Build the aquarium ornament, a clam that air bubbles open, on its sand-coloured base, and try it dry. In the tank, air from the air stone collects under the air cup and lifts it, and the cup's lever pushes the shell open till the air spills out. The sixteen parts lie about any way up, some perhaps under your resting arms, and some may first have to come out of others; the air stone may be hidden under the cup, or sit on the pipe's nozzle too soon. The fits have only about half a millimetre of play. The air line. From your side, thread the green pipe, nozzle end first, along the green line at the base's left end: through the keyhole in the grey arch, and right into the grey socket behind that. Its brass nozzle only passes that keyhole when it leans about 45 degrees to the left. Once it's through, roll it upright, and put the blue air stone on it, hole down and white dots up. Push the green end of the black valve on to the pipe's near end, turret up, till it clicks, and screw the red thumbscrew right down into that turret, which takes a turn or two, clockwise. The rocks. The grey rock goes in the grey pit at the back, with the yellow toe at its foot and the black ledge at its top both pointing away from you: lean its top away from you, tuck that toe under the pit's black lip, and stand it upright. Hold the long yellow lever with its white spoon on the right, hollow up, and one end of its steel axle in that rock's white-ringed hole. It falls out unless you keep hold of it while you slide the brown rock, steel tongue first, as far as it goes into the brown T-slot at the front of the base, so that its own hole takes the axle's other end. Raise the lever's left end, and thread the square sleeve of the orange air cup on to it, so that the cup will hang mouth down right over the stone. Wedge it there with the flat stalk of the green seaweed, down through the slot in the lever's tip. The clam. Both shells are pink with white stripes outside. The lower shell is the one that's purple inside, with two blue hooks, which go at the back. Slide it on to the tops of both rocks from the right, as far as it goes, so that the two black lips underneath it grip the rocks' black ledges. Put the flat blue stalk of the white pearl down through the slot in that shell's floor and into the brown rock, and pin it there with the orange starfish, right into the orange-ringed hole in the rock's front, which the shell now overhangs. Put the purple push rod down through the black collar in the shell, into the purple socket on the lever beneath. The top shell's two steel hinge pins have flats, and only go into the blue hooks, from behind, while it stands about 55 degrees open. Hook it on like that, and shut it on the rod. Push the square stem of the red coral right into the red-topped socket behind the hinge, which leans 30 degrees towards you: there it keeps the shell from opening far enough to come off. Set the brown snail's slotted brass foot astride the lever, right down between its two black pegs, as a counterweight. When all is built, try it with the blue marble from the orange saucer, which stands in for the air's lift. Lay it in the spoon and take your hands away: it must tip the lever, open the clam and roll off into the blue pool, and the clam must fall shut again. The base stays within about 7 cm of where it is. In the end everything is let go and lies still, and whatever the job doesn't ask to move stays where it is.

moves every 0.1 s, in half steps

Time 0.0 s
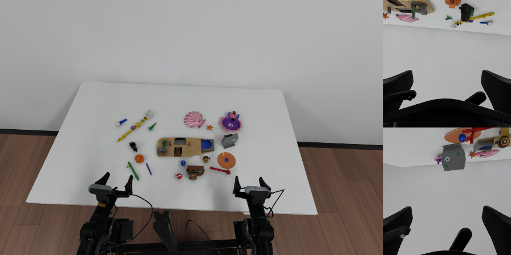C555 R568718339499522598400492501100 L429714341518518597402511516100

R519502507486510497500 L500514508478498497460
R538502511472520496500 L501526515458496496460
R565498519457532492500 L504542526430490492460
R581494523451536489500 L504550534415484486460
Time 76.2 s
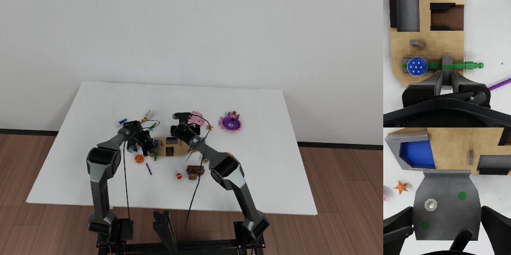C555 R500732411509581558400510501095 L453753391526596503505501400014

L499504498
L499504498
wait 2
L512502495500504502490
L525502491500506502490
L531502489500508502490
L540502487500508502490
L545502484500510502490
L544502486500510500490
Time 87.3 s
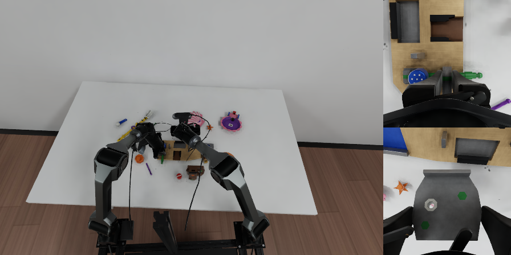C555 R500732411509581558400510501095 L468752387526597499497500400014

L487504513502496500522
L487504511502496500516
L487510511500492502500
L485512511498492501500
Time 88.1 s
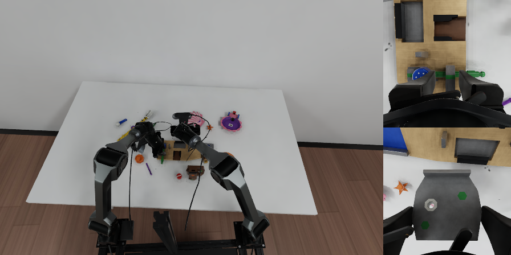C555 R500732411509581558400510501095 L467752388527596500497501400034

L493506503
L498504501
hold
hold
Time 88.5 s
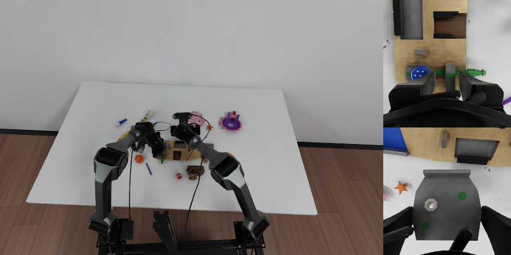C555 R500732411509581558400510501095 L467753388526597500497501400034

hold
R477500486496498501490 L490464498
R451500472491498502490 L479428495
R439520463483500502490 L451418474515526506500
R437542454478500499490 L429424451532552512500
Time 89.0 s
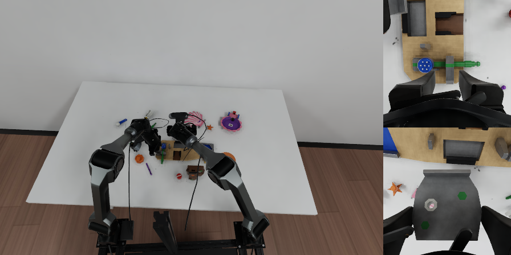C555 R493732409507583556400508502095 L462743387525597503492505400034

R459558466480500497490 L414442428544574521500
R483562477482500496490 L407456423550582524500
R498542489488502497490 L407458425555584529500
R502520492492502498490 L408458427556584532500
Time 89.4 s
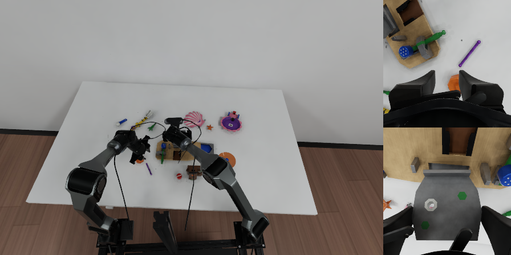C555 R489741406509587549400509501095 L447735374518597519449526418034

R503504495 L410458427559580537500
R501498494 L412458430560576541500
R503500495 L411458432564572550500
R504502493 L413458432567568555500
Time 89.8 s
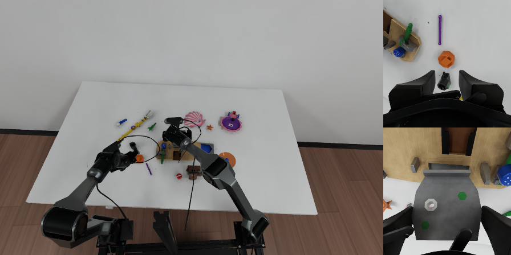C555 R489741406509587549400509501095 L432728362510589545416532457034

R503504495 L417458435567558563500
R501502496 L420458438566550567500
L430464447561536566500
L439468455553528562500
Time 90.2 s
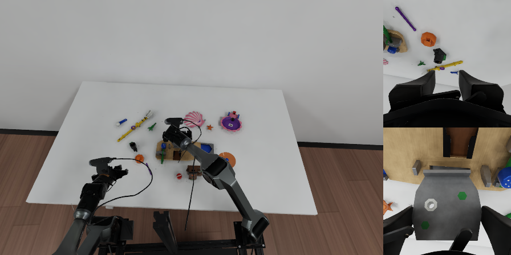C555 R490741405509587548400510501095 L419721351498568573401510489034

L463480473534514541500
L482488490517508523500
L496496499508504508500
hold
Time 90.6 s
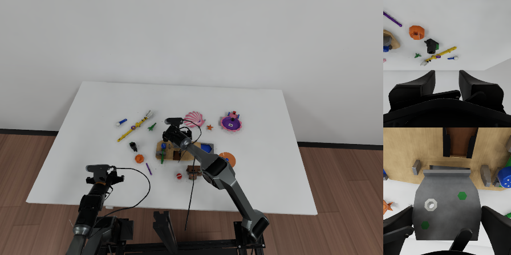C555 R490741405509587548400510501095 L416719349493560580400498493034

hold
hold
hold
hold
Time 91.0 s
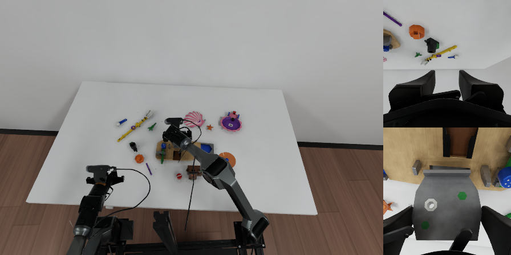C555 R490741405509587548400510501095 L416719349494558581400497494034

hold
hold
hold
R499506498504500499490
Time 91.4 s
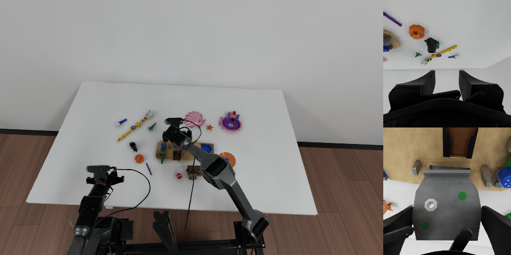C555 R490741405509587548400510501095 L416719349494558581400497495034

R497512497507498497490
R497512497509498498490
R494508501511498496490
R493504503513498497490
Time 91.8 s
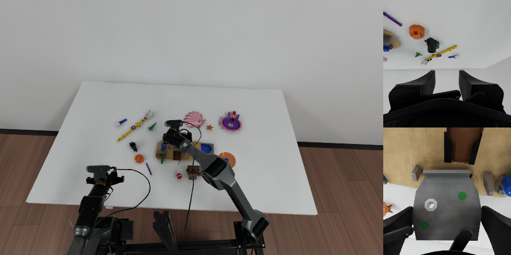C555 R490744405511586550401512501095 L416719349494558581400497495034

R496504501511500496490
R496504499509498498490
R498504500
R498504500
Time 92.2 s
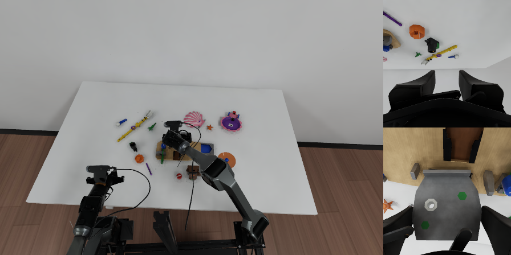C555 R490744405512584553401513502095 L416719349494558581400497495034

R498504500
R498504500
R498504500
R498504500
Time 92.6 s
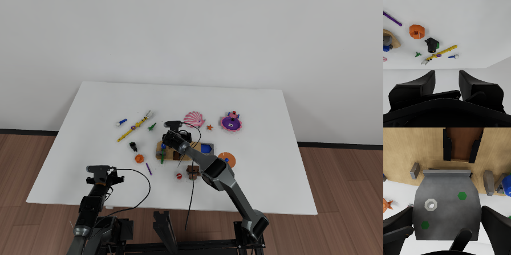C555 R490744405512583554401513501095 L416719349494558581400497495034

R498504500
R499504498
R499504498
hold
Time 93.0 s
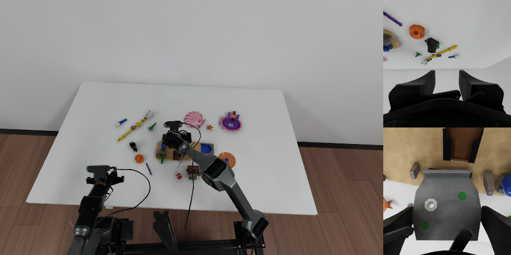C555 R489744405512583554401513501095 L416719349494558581400497495034

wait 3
R497496497
R495490495
R491492496501500502490
R488494497501502504490
R494498501500502510490
R501500504501500515490
R505502505500500518490
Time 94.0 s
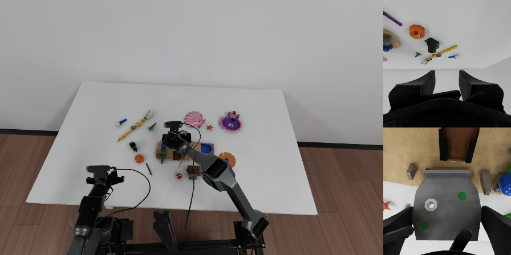C555 R489744405508583555400509501095 L416719349494558581400497495034

R507500504500502518490
R505500503499502512490
R503498503500502508490
hold
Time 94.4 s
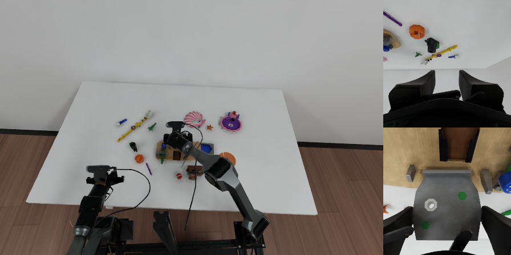C555 R490744405504583555400504501095 L416719349494558581400497495034

hold
hold
hold
hold
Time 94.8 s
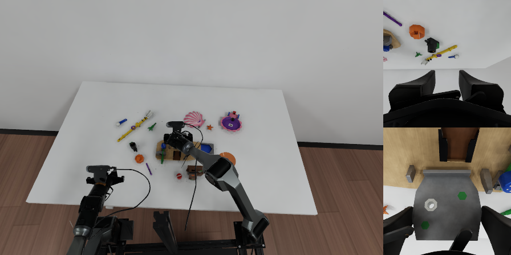C555 R490744405503583555400503501095 L416719349494558581400497495034

hold
hold
hold
R500496500504500499490
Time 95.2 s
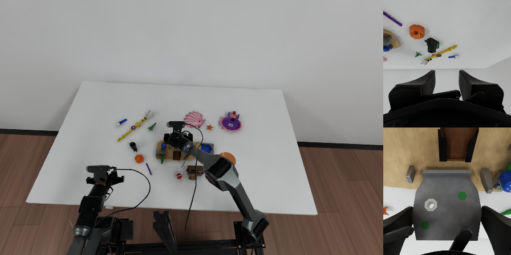C555 R490744405503584555400502502095 L416719349494558581400497495034

R499496498509500498490
R499496506513498497490
R499498512517498496490
R498498510519494496490
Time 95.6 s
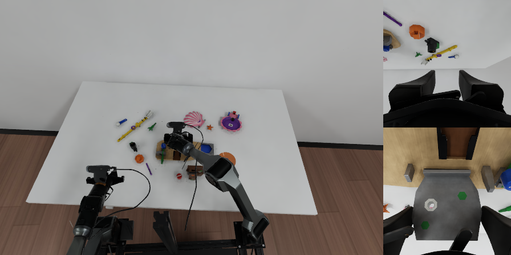C555 R490744406503580560400502503095 L416719349494558581400497495034

R498498501519492496490
R499498496520500494490
R501500494522508493490
R500500492524504495490
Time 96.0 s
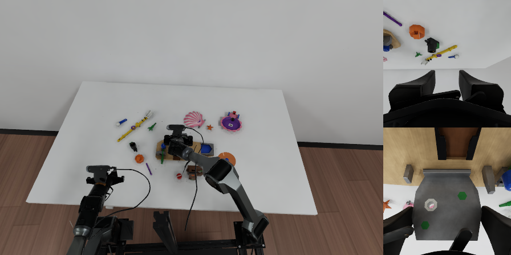C555 R490744405504573568400502505095 L416719349494558581400497495034

R498500489524496495490
R500500490524494495490
R500502490522496493490
R501502488522498493490
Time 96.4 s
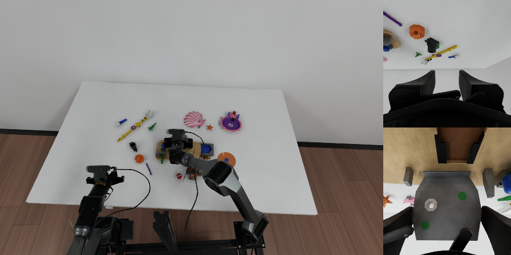C555 R490744403504565576400501503095 L416719349494558581400497495034

R501502488522500495490
R500502492515498495490
R501500496510498494490
R499500498504498493490
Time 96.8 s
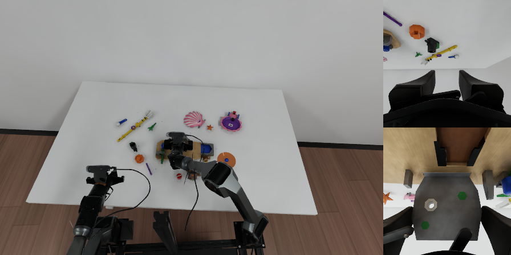C555 R490744402503559580400501503095 L416719349494558581400497495034

R499500498501498494490
R499500498501498494490
R499500498502498492514
R500500498501500494505
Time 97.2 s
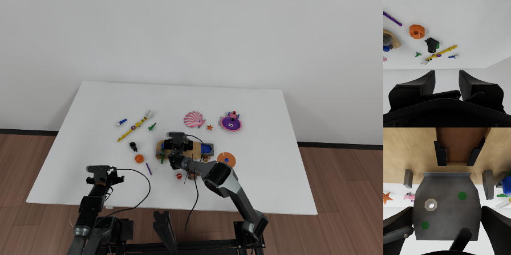C555 R490745402503559580400501503097 L416719349494558581400497495034

R502500500501500494500
R504498501
hold
hold
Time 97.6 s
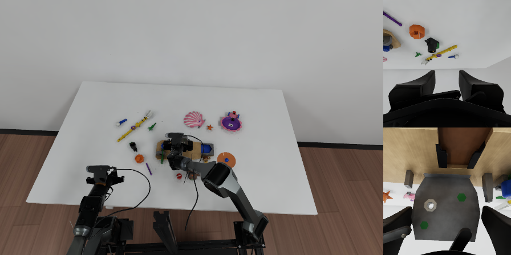C555 R490745402504559581400504502098 L416719349494558581400497495034

hold
hold
hold
hold
R502482474 L529508507503520507519
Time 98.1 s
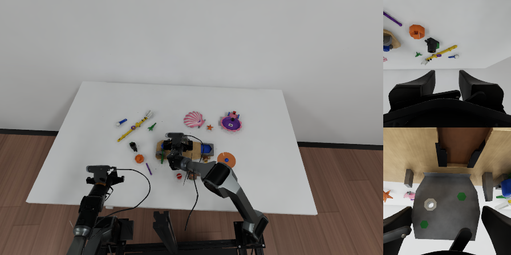C555 R490744402504559581400504503098 L416719349494558581400497495034

R502464447500500500500 L558516514505538515519
R545456432489498493500 L595524524508562527510
R583456427477494486500 L618528532511574533500
R622462428469492484500 L636530532511580531500
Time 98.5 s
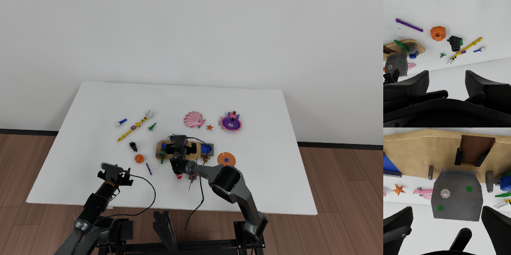C555 R497737391505563577400509499098 L431723353514555582405484527053

R636466429466492486500 L647528529510582527500
R637472423467490492500 L654532520504580517500
R636474421470488497500 L657536514499580512500
R634476419475490502500 L659532513496578501500
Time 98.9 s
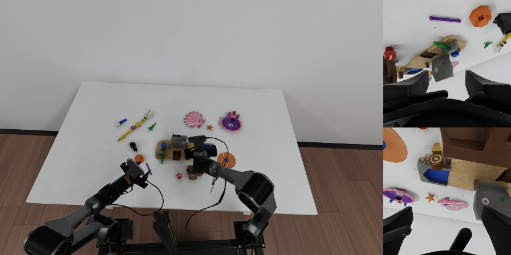C555 R521730379507575566401515494098 L454730356542558570428475565053

R634476419480492508500 L662530511492578492500
R632476418489496512500 L659532507485576484500
R632476420494498515500 L655532504482576481500
R631476422505504515500 L646536498478576480500
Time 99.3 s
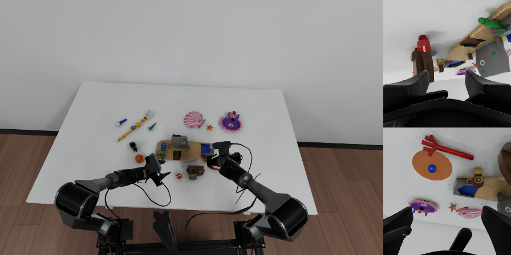C555 R545725366504580561401510493098 L479736358570559540460486591053

R630478426512510517500 L638538491476576480500
R628478429523518514500 L620536489478570480500
R625478431530524511500 L604534487481566483500
R619482438534532504500 L579538486488546489500
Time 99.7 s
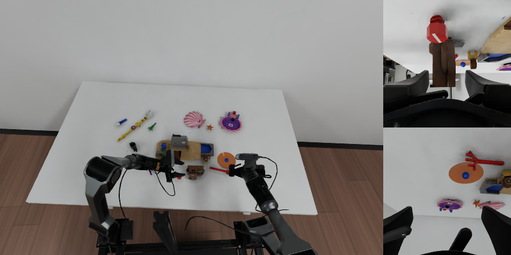C555 R568722353507573568400505506098 L498742359585553505495499600053

R614484443535536498500 L563544486493528494500
R600484452534538496500 L538532488496512499500
R588484459531536491500 L520518494498506500500
R552486479522522495500 L510504500
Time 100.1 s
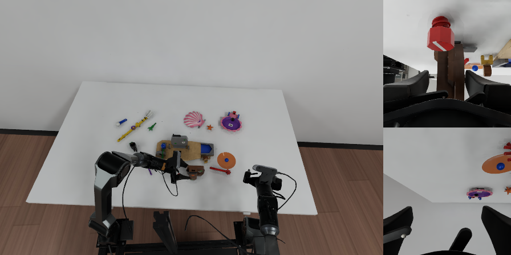C555 R583720345523562575403505525098 L503747357585552496503502600053

R524490493513510497500 L508502502
R505492503508502500500 L508502500
R501494504508500502500 L506502499
R501494504508502502500 L506500499
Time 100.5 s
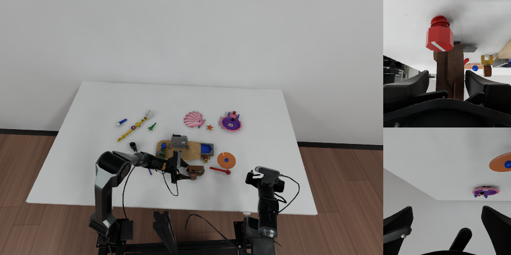C555 R586720343527559576405506529098 L504747357586552496504502600053

R501494506508502502500
R501496504506500501500
R500496502
hold
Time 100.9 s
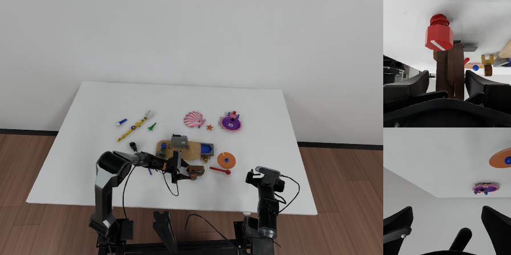C555 R586719344527557577405505530098 L505747357586551496504502600053

hold
hold
hold
hold
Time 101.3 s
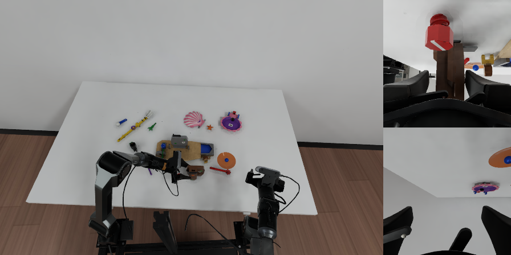C555 R586719344527557577405504530098 L505747357586551496504502600053

L506506501
L512510501
L516510500502500499500
L510508500
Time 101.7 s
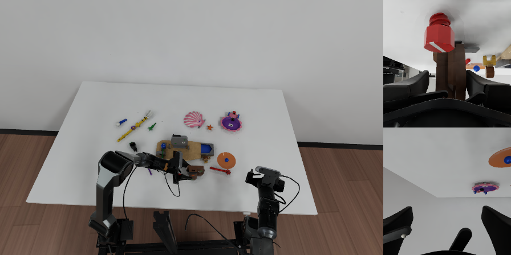C555 R586719344527557577405504530098 L507748357586551495504502600053

L510508502
L509508504
L514510503
L512510503
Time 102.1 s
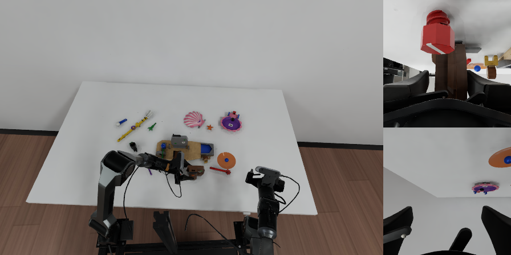C555 R586719344527557577405504530098 L509749356587550495504502600053

L505508503
L501506504
L497506503503498503460
L497506503503498503460
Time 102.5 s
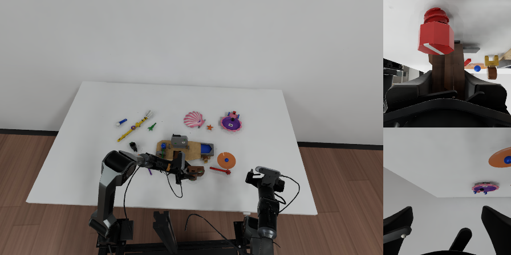C555 R586719344527557577405504530098 L510749357587550496504501600038

L497506503501498502461
L496506501501500502463
L496506501501500502463
L496506501501500502463
L496506501
L496504501
L498504501
L498504501
L498504501
L498504501
L498504501
L498504501
L497474503506496501490
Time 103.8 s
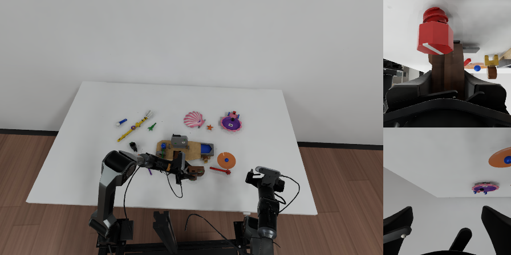C555 R586719344527557577405504530098 L510749357587550496504501600038

L499444506512494503490
L494430517539482509490
L494418525563474511490
L489420537575472520490
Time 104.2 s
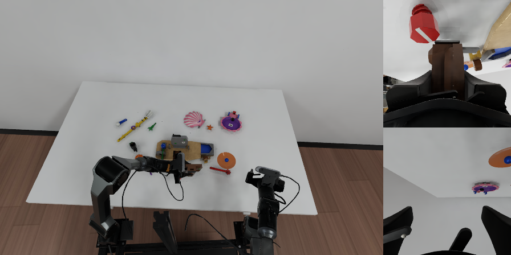C555 R586719344527557577405504530098 L506744360579559518496476597038

L484428550574470528490
L470438557557470538490
L466446556543472537490
L478452540525480524490
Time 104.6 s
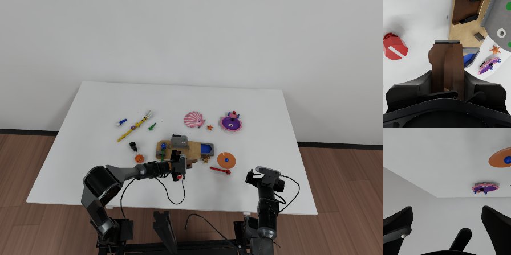C555 R586719344527557577405504530098 L498742367556569546495447585038

L482456535510486521490
L481454537497488522490
L482460535488492518490
L494460525485498505490
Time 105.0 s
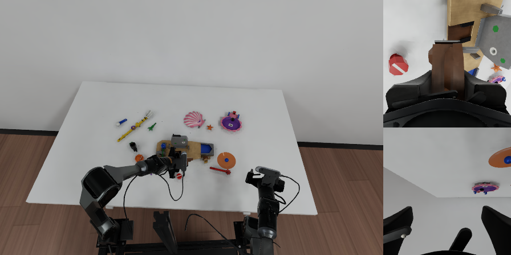C555 R586719344527557577405504530098 L492742370539581543502453588038

L495468519474504498490
L500478518459510482490
L495486521445512471490
L499480531449516445490
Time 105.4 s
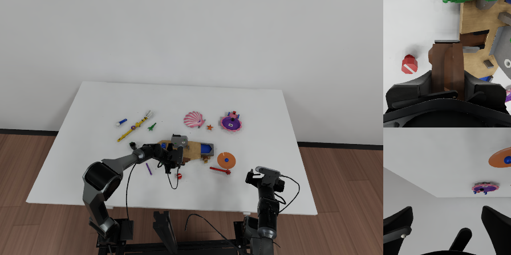C555 R586719344527557577405504530098 L489743370542588520506475597038

L505470538454516425490
L504472546469508415490
L501478549475500414490
L499494541487494433490
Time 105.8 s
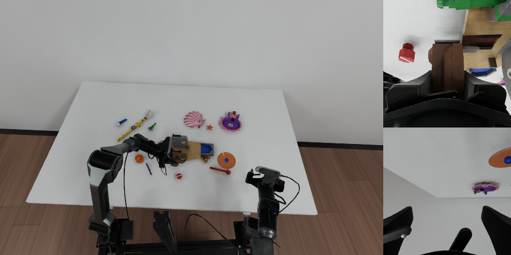C555 R586719344527557577405504530098 L487745374577563494507500600038

L500506537495492452490
L502498527500492473490
L504490519501494486490
L500492516503492497490
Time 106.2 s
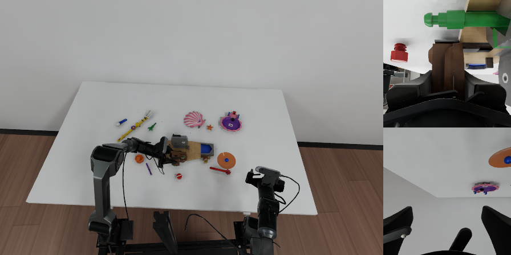C555 R586719344527557577405504530098 L487747376586551494506501600038

L500486516501494496490
L501486515500494498490
L501484515500494498490
L501486513
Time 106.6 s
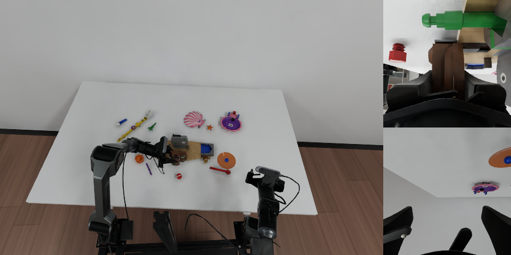C555 R586719344527557577405504530098 L487747377586551495505501600038

L500486510
L500488508
L501490506
L501494504
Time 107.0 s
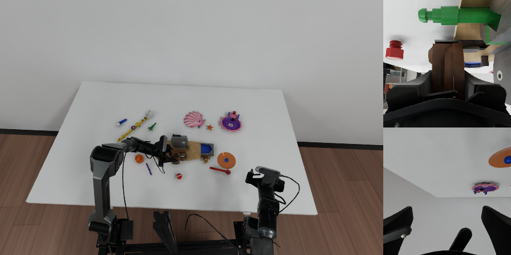C555 R586719344527557577405504530098 L487746378587550496504501600038

L501496502
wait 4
L502500500500500498490
L501498502501500496490
L501504502
